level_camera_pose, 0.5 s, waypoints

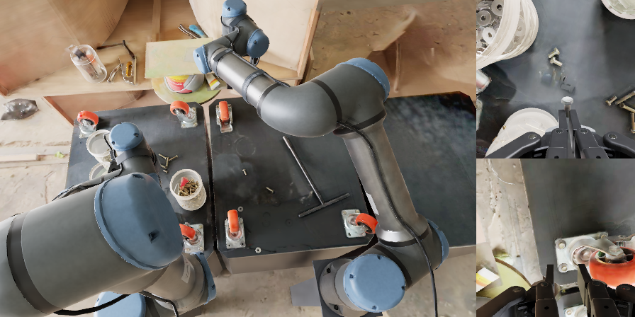R -48 950 770, -8 99 -14, -2 -14 -99, 25. L -282 950 369, 0 100 0, -38 0 92, 5. Camera 1074, -2 90 43, 100 2 0
R488737443492599486498486401025 L429737342500600500462500592005

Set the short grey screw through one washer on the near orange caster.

R488737443492599486489485402024 L429736342500600500455500589000
